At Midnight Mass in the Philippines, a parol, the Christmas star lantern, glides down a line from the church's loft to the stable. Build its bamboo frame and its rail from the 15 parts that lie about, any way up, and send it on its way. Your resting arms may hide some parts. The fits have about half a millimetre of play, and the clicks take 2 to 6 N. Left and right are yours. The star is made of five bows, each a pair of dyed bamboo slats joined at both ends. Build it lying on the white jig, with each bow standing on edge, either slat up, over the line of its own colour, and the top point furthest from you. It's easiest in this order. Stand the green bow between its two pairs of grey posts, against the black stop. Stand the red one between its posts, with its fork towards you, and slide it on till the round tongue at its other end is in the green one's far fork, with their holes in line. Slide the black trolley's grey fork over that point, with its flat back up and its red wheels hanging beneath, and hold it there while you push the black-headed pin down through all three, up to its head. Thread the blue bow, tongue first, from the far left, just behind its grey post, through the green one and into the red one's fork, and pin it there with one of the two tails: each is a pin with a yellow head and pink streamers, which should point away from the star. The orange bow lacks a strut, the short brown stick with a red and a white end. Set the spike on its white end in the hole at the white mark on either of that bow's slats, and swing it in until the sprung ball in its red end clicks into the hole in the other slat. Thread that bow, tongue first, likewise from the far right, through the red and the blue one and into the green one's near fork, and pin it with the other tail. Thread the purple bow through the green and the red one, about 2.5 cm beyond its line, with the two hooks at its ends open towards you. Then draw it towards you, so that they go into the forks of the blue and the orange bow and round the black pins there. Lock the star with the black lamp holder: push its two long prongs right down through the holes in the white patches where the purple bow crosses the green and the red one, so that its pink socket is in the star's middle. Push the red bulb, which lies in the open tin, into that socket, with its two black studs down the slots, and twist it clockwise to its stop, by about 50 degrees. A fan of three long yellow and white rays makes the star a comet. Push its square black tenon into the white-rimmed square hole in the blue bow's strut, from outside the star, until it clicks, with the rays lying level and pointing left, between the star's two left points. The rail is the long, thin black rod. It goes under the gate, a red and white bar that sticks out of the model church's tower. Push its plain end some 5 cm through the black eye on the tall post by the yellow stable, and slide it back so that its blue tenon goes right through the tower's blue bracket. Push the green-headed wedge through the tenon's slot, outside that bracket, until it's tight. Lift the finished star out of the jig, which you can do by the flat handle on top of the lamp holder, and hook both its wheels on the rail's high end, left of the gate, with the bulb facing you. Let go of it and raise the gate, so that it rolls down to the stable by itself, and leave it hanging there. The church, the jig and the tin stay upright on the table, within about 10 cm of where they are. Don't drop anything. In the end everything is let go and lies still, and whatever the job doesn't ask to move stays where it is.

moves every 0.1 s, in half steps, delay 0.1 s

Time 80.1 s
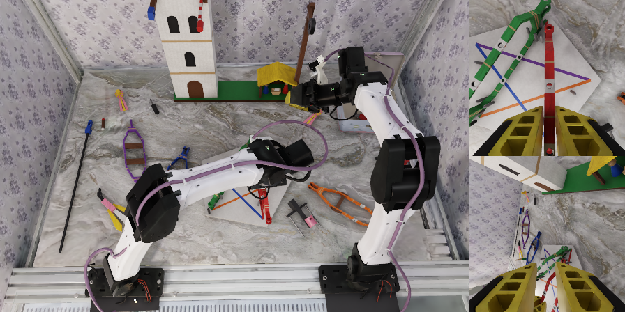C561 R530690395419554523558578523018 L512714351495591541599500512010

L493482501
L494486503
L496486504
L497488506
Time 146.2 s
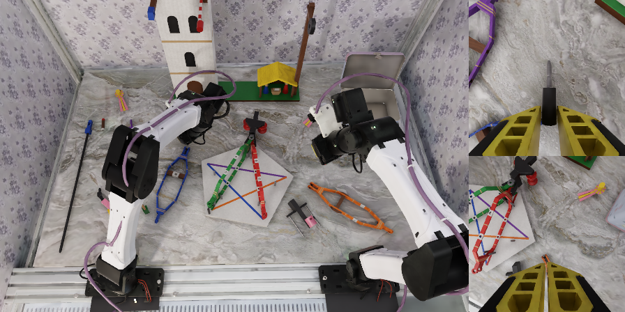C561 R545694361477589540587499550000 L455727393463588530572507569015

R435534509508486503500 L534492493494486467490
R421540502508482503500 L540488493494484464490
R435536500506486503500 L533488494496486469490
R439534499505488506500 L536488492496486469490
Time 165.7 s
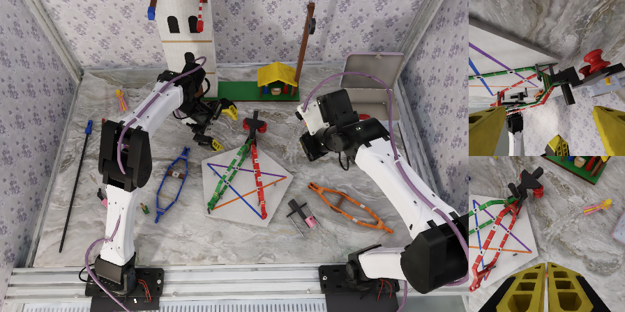C561 R543694365477586545587498549000 L489714386566574486543478587092

R592476461483522494500 L471526492523520514500
R571480462487516495500 L478522496519516509500
R566480453486516497500 L476522498521518511500
R567484443482516498500 L475522499522520509500
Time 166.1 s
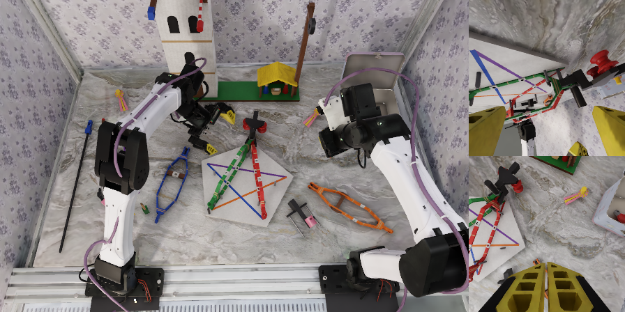C561 R555691365483588545592497539000 L485715383561578487552473581092

R580478440482522498500 L470526497523522514500
R563482445485516498500 L476522500519516509500
R532492452486508499500 L469524499523522514500
R507502458486500499500 L461528493528528515500
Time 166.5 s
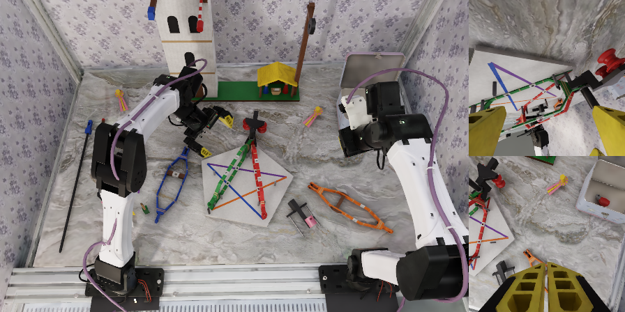C561 R566687361489589544596498529000 L482717381555582487561470573092

R501504466487498501500 L452530489532534520500
R501504469489500500500 L449528489535538520500
R501502472492500500500 L449528495536542521500
R503502473492500500500 L448530494534544523500
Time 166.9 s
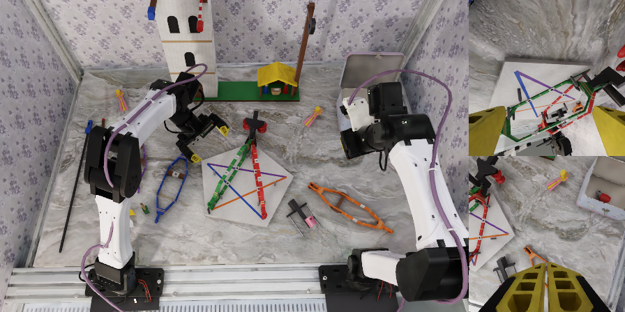C561 R566687360489590542595498530000 L476719375546588488576469557092

R501502477493500501500 L445530493533544524500
R501500483 L444532492530544524500
R502498490 L442530493530546524500
R502498496 L444528492529546525500
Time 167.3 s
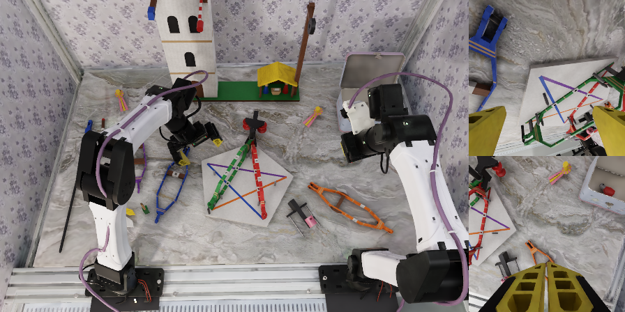C561 R566687357488591539595499530000 L468721371534594490589472536092

L444528492526548525500
L442526493524548527500
L441526492523548525500
L438528489522548526500
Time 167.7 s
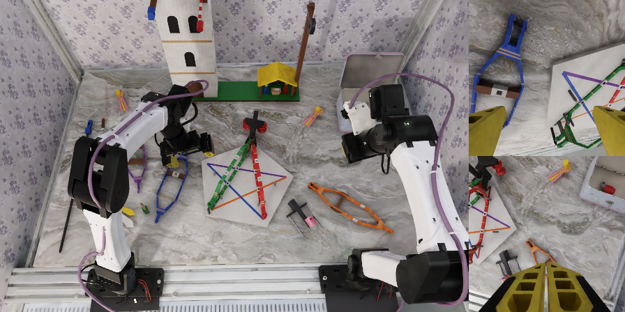C561 R566687356488591539595500530000 L461723366522597493597479511092

L442526490519546526500
L449522495516542523500
L457522501513536520500
L467520506511524515500
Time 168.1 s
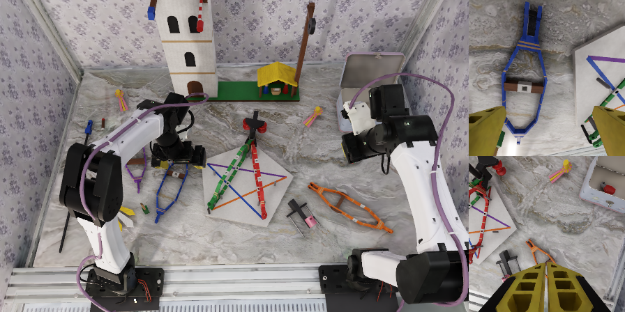C561 R566687356488591539595500530000 L454724362511599495599489489092

L471518507509520513500
L474518507509516510500
L474518505508516512500
L474518505508516512500
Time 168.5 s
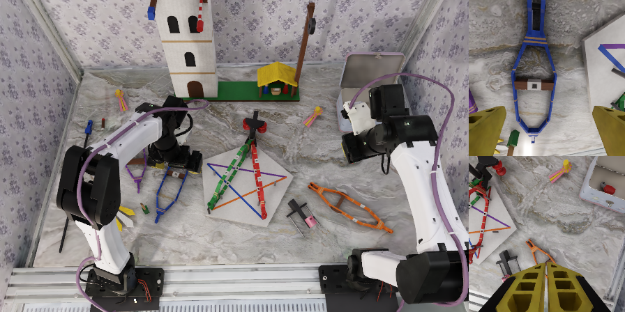C561 R566687356488591539595500530000 L451725361506600496598493479092

L476516506508516512500
L474518505508516512500
L480516508508510509500
L485516511507506507500
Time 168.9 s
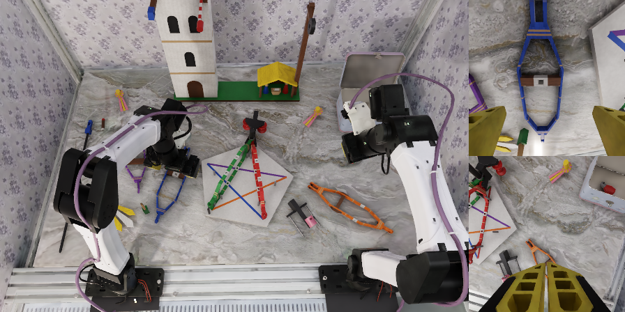C561 R566687356488591539595500530000 L449725359502600497596497472092

L489514515507502505500
L491516514506500503500
L491516514
L492516512
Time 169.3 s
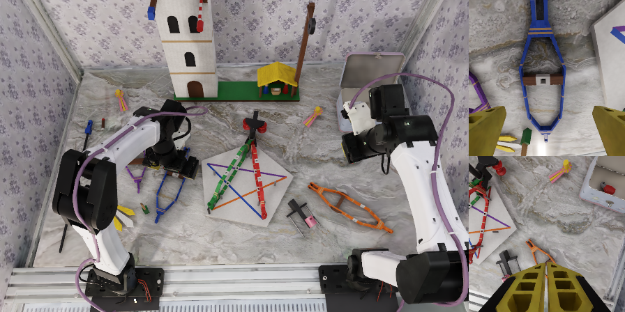C561 R566687356488591539595500530000 L448725360501600498596498470092

L494512511
L494510508
L494508505
L496506501
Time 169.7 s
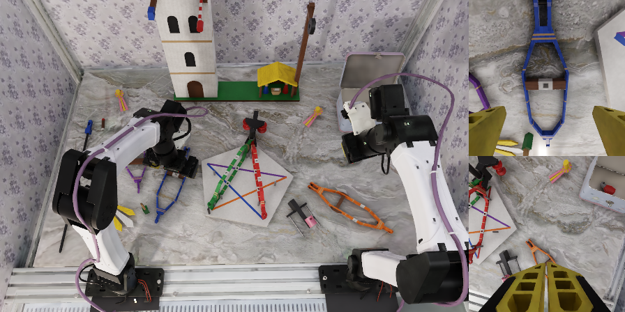C561 R566687356488591539595500530000 L448726361501600500596500471092

L499504499
L500504497
L500504497
L501504499
L501504499
L501504499
L501504499
L501504499
hold
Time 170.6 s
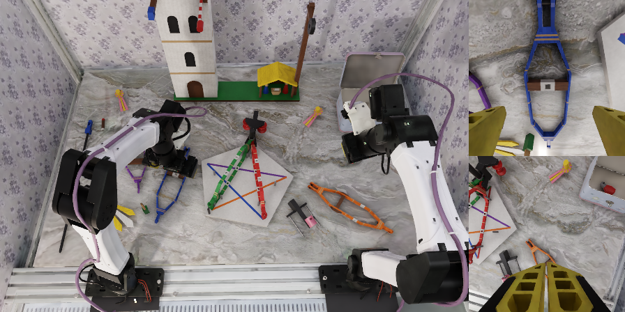C561 R566687356488591539595500530000 L447726361500600500596500471092

hold
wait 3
L500516506503500500500
L500532508
L500536508504500502500
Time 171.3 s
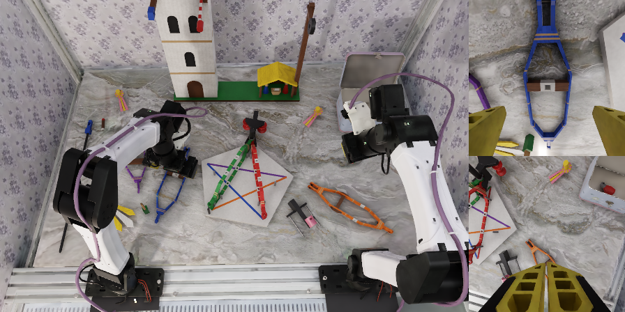C561 R566687357488591539595500530000 L447728361500600500596500471092

L500538508
L500530508
L498528507
L500520506
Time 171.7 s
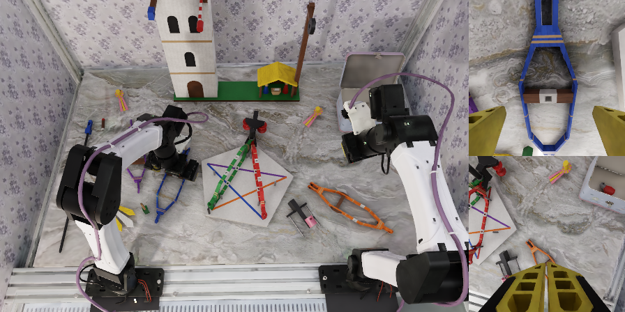C561 R566687357488591539595500530000 L447733361500600500596500471092

L499518501
L499518501501500501500
L496520498
L496522498499500501500
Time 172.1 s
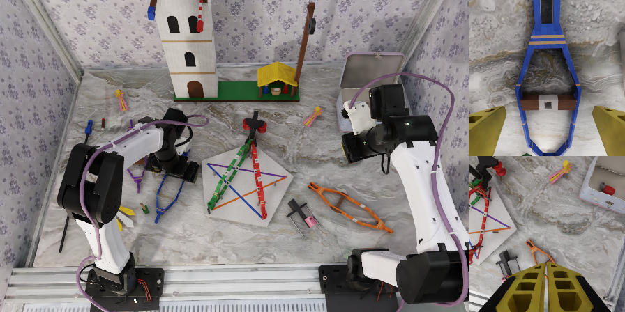C561 R566687357488591539595500530000 L447736361500600500596500471092

L496518496
L497512497
L499506499
L499504501
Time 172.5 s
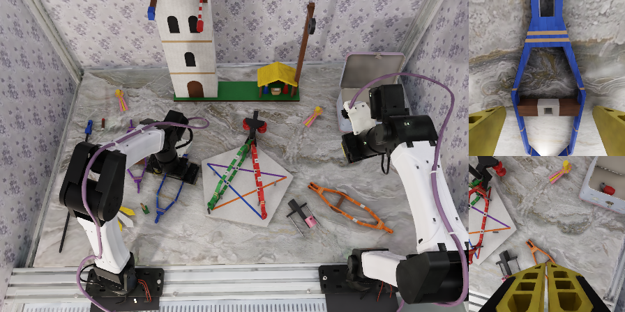C561 R566687357488591539595500530000 L447737361500600500596500471092

L497504500
L499504499
hold
hold
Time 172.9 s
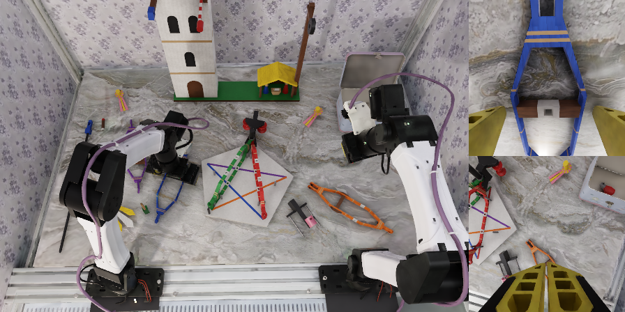C561 R566687357488591539595500530000 L447738361500600500596500471092

hold
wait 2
L500500500500500500460
L499500499500500500460
L499500499500500500460
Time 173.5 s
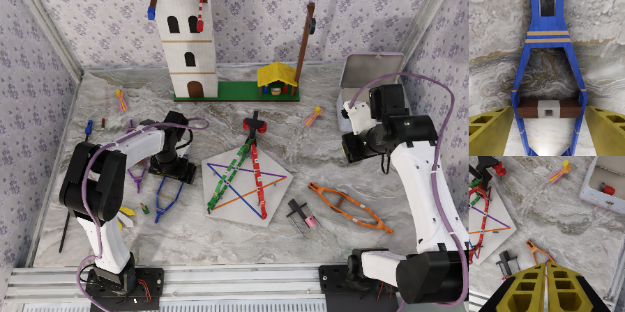C561 R566687357488591539595500530000 L447738361499600500596501471063

L500500500500500500460
L500500500500500500460
L500500500500500500460
hold
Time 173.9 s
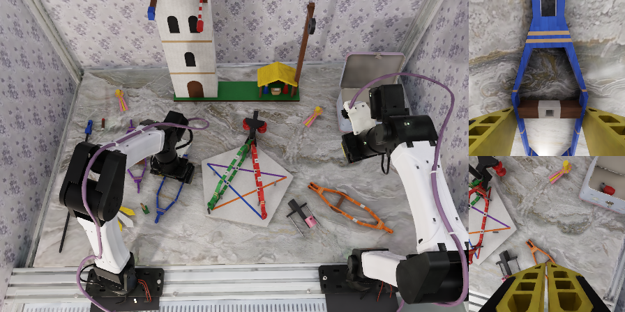C561 R566687357488591539595500530000 L447738361499600500596501471063

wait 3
R483506526507502496540
R468510551514504495540
R459514573520508492534
R449524580521512494510
R447530581521518497505
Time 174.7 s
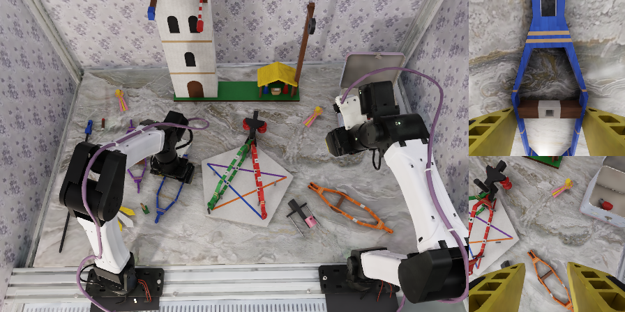C561 R559686365488587548595495532049 L447738361499600500596501471063

R444530578523520498500
R440524574525522501500
R436520570528522504500
R432520565528522507500
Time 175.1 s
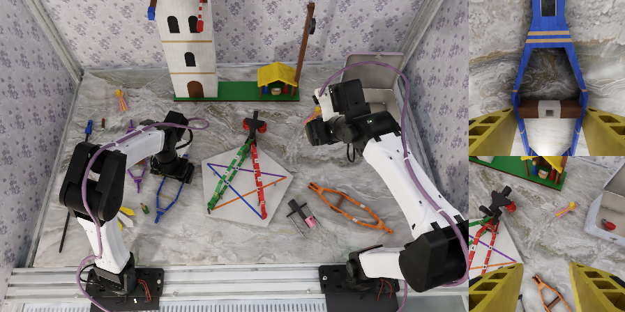C561 R548688374489581558596493528049 L447738361499600500596501471063

R428516558528522510500
R424516551528522512500
R422514545528522515500
R421514538529522520500
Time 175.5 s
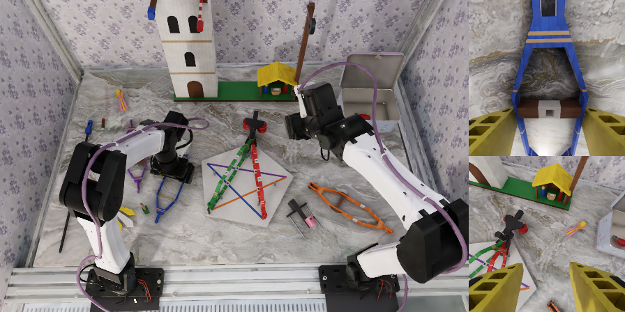C561 R535689381487572569597495524049 L447738361499600500596501471063

R418512532529522522500
R418512526529522522500
R416508518527522527500
R415506511527522529500
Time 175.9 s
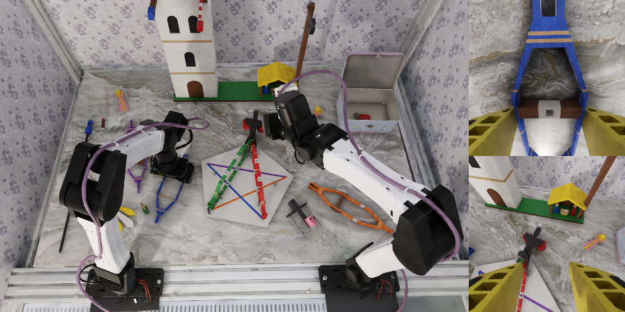C561 R520689383483561578598502520049 L447738361499600500596501471063

R423508505524520529500
R425506498523520531500
R424508491521520535500
R431508487520518533500
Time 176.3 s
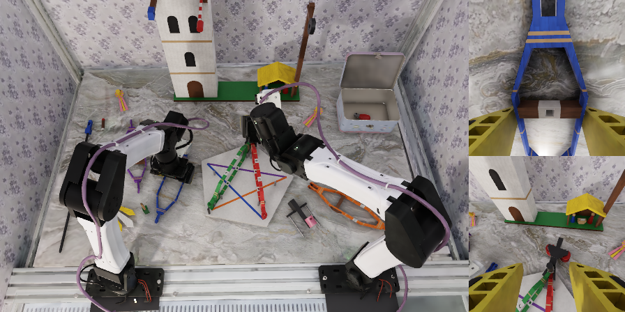C561 R506688382478549584597514518049 L447738361499600500596501471063

R433510477517518536500
R436512472517518539500
R445512472514516536500
R443518465511514536500
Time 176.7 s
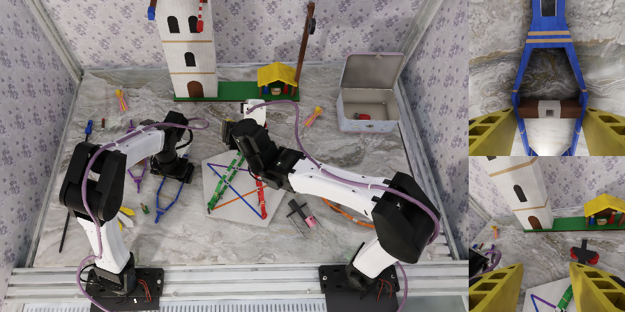C561 R493687377472538588594529518049 L447738361499600500596501471063

R447522460513514537500
R451524458511514536500
R450534451508514536500 L500478500
R454538450507514537500 L500458500
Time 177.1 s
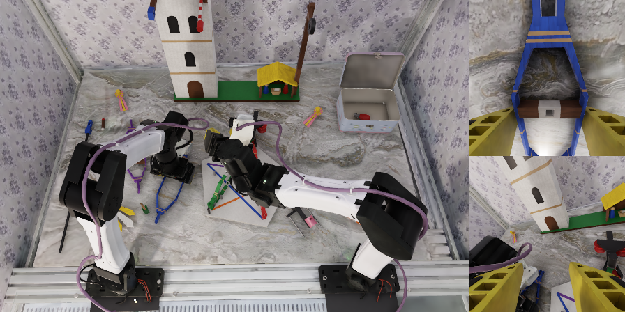C561 R483688370467529590588543519049 L447738361499600500596501471063

R454542444507512537500 L501438499
R462548438507510537500 L517424506505500490490
R469550434505510538500 L530414515511500482490
R473548430504510540500 L545410519512500475490
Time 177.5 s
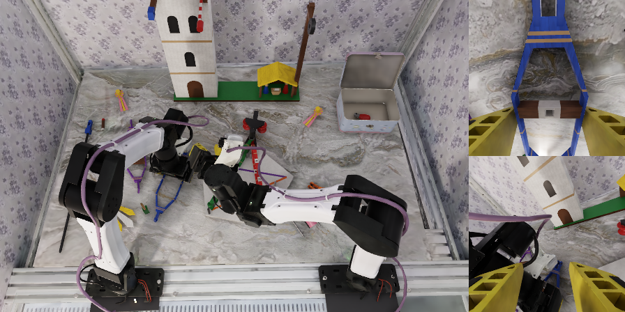C561 R474693360463520590580556521049 L447734362500600501596500471063

R488536451503510530500 L539426513509500478490
R495536450500510530500 L546426512510502475490
R501540442500510533500 L552426506510504469490
R497554426497508535500 L563414513513504464490
